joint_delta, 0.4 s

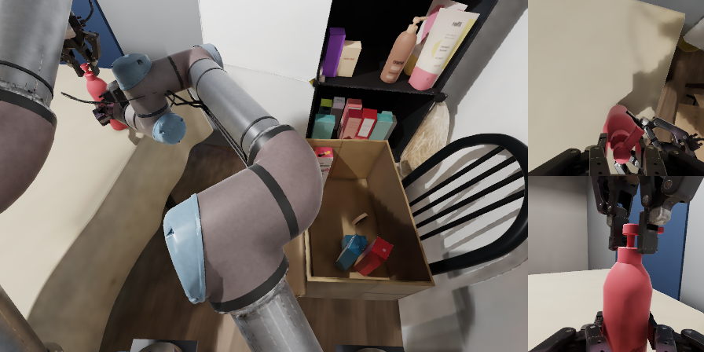R joints 124 -39 41 8 69 -3, 655 473 96, 55 81 -18, 83 -56 0, 49. L joints 97 -59 44 -73 -89 182, 662 475 189, -4 2 -100, 11 -99 -2, 35. Camera 72 -12 559, 57 3 -82, 2 -100 -2

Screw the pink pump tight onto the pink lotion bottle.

R500500500500500500461 L500496512492499501499
